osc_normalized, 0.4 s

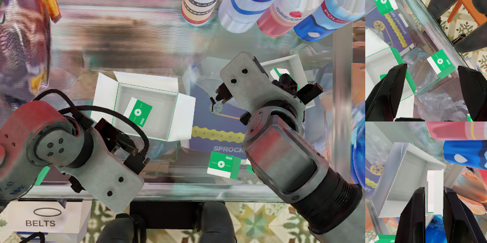R 370 -173 97, 50 -30 -81, 56 -61 56, 13. L 239 64 113, -31 -39 -87, -79 62 0, 55. Camera 301 3 699, 1 -5 -100, 3 -100 5

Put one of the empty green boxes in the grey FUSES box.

[-0.022, -0.049, -0.127, 0.023, 0.020, -0.187, 1.00, 0.006, 0.002, -0.003, 0.000, 0.005, 0.001, -0.37]
